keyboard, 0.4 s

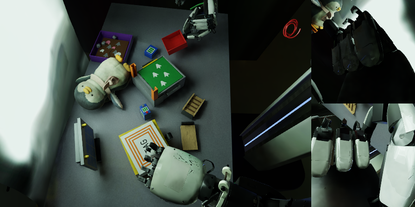R 129 577 608, -27 95 -18, -32 9 94, 17, tips 42 94 67, 45 51 72, 24 75 5, 38 73 -10, 51 70 -25. L 26 490 97, -6 67 74, -93 -31 20, 36, tips 34 -100 76, 37 -38 78, 22 -73 12, 37 -72 -1, 51 -71 -14. Camera 678, 0 89 46, 100 0 0

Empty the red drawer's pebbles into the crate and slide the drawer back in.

R> d22 f21 s30 k2 q12 j11 x17 L> z5
